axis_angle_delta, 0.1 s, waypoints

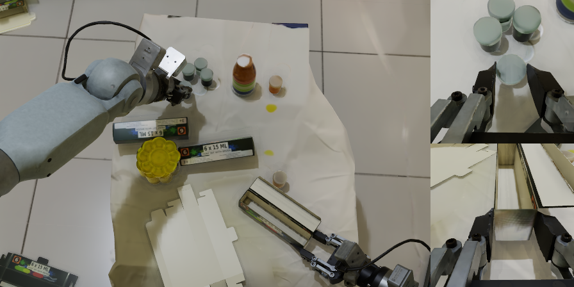R 433 -180 -26, 52 79 -33, 83 -55 -1, 36. L 743 87 41, 48 -33 -81, -57 -82 0, 29. Camera 125 -22 1113, 41 3 -91, 7 -100 0

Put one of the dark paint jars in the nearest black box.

right position: 0.0 0.0 0.0; rotation: -0.90 -0.42 -0.10 0.1; gripper: 3.3
left position: -0.2 -0.1 2.6; rotation: 0.46 0.60 -0.65 0.3; gripper: 1.5
